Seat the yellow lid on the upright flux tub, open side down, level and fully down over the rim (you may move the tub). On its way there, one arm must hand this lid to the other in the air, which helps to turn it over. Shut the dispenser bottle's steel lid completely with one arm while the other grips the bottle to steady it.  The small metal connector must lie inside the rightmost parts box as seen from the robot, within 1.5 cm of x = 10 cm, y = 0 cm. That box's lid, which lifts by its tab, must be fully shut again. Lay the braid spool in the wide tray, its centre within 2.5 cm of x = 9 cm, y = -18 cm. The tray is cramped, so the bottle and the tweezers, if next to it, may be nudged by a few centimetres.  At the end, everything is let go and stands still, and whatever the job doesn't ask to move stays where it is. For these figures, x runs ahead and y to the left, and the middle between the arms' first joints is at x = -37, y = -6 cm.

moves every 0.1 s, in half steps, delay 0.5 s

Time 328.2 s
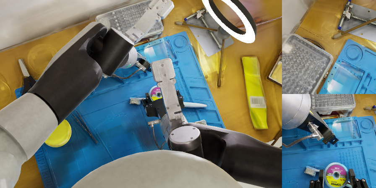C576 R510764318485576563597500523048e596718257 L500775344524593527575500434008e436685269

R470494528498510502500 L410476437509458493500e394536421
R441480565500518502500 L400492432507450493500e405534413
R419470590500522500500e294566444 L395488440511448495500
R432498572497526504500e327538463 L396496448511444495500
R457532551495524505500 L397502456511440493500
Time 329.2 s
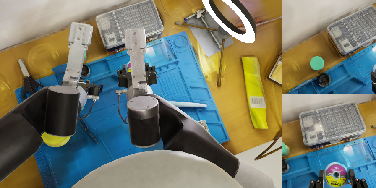C576 R495762335497576564600500505048e562731248 L463761324504588547599502489008e403694243

R504506499 L502496502
R504504499 L502496502
R504504499 L502496502
hold
hold
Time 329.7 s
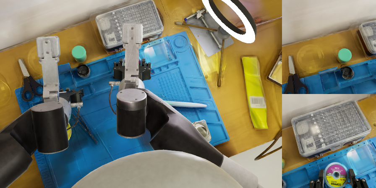C576 R494767339502576565600501496048e555731249 L454762320496587550600500508008e399696235

hold
R501506508 L498510514
R500512516 L496520528
R502512516 L495530538
R502512514 L496534544
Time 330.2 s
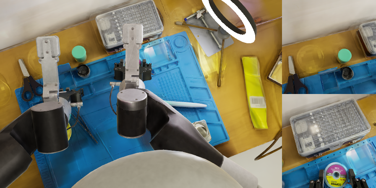C576 R495768339502576565600501496048e555731249 L454762320496587550600500508008e400696236

R503514508 L497530534
R503514504 L499526520
R502508502 L500522512
L499520510
L499512504
L502506500
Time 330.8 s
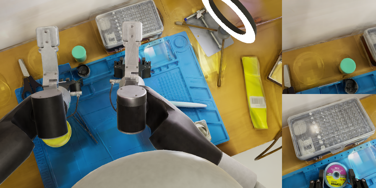C576 R494772342502577564600501496048e555731250 L453768329496587550600499509008e402697239

L502504498
L502504498
L500504498
hold
hold
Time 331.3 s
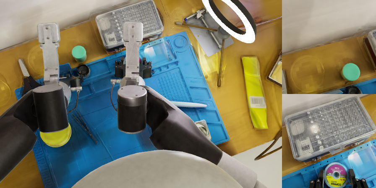C576 R495773342502577564600501496048e555731250 L453771331496587550600500509008e404698241

R502500500500500498514 L502502500500500500514
R502500500500500498506 L502500500500500500505
hold
hold
hold
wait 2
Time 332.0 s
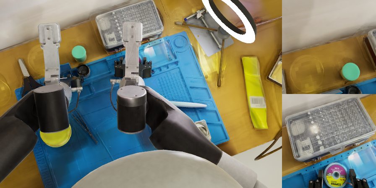C576 R495773342503576565600500496056e555731250 L453772331496587550600500509015e404698241

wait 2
R499494494 L501490494
R498486488 L500480488
R499472476 L502464468
R499462466 L504452452
R500442452500492502500 L506458454
R504426440500486502500e500500437 L503470466
R512442455500488500500e498500441 L500484482
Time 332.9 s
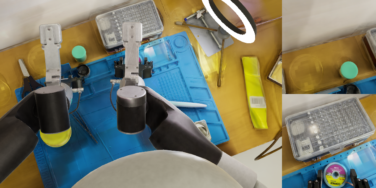C576 R495771341503576565600500496054e556731249 L453770329496587550600500508013e403698240

R510466467498490502500 L499496496
R510484487
R508496497
R506500501
R506500501
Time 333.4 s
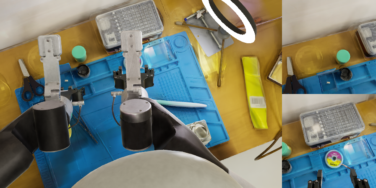C576 R495757330497576565600500505054e556731241 L455761320496587550600500508013e400696236

R506500501
R506500501
R504500501
hold
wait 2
L495490520502498500487
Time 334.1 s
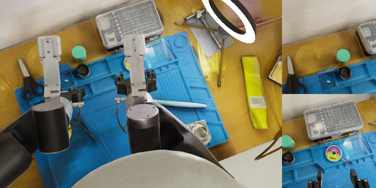C576 R496755328495576564600500507054e557731238 L455761320496587550600500508013e399696235

L493482537504496501487
L493468564506494501495
L490460577508494501500
L486472575508496501500
L485490565
L490512541
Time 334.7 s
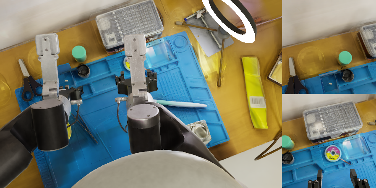C576 R496755328495576564600500507054e557731238 L453760324495586551599500510000e400696237

L495524524
L508528489
L517522464
L521520452
L519524450
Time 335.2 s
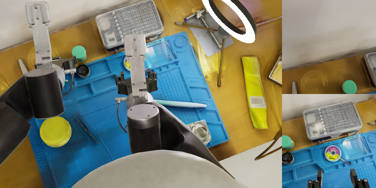C576 R496755328495576564600500507054e557731238 L449756340493584554599500514000e403694243

L516534456
L513544463
L509540477
L506532487
L503524494
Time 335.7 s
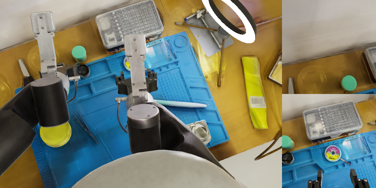C576 R496755328495576564600500507054e557731238 L452762333493584555599500514000e404697241

L504524497
L506514499
L504506499
L505492491
L508478485
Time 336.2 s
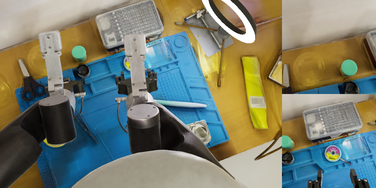C576 R496755328495576564600500507054e557731238 L454770328492584554599500514000e404700238

L521468464496506499500
L532466444494512499500
L527474451496510499500
L519486464498508500500
L511494481
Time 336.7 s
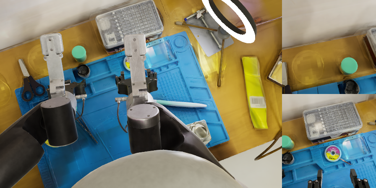C576 R496755328495576564600500507054e557731238 L455770327492584554599500514000e404700237

L503500492
hold
hold
hold
hold
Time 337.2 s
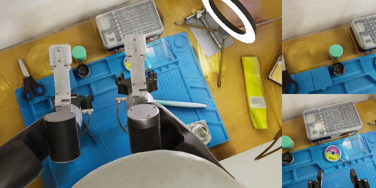C576 R496755328495576564600500507054e557731238 L460764317497585552600500507000e401699235

R506492497502490502516 L497484494498500500540
R513484494505478505516 L489468490498500500540
R526474489511460508510 L463440489508504499540
R532466484515448508500 L444424480512510500540
R545464482519444507500e689434531 L415438474522520499529
R545464482519442507500 L399454472531528498515
R549466480518442504500 L382472460528526500500
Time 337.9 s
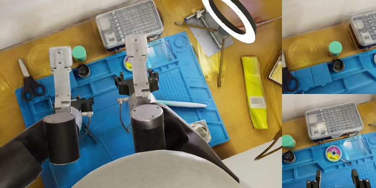C576 R496753328491575565599502512063e563729239 L459763315497586551600500507018e399697232

R547466480518442504500 L388476461528526500500
R547470480518444504500 L411486468520518501500
R547474478518444504500 L437494475512510502500
R539490481512458500500 L471498490506506501500
R530502484506472497500 L486504496
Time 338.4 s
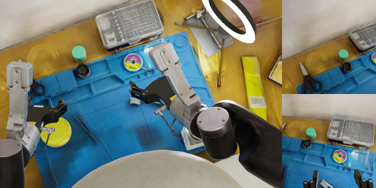C576 R503742323446561559577507563069e605710246 L440747310513572568599497484068e384681210

R515502492502486500500
R510506501
R502504500
hold
hold
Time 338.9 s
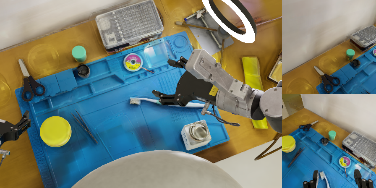C576 R511733318422549538543500590069e627680251 L427744305520564574597500474068e381669193

hold
hold
hold
hold
hold
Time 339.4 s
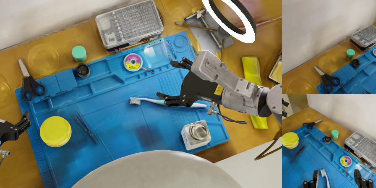C576 R512734318421550537542500591069e627678251 L427744305520564574596500474068e381669193

hold
hold
hold
hold
hold
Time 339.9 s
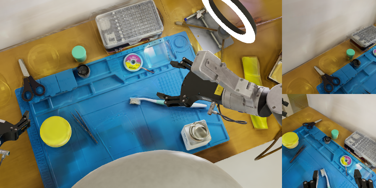C576 R512734318421550537542500591069e627678251 L427744305520564574596500474068e381669193

done
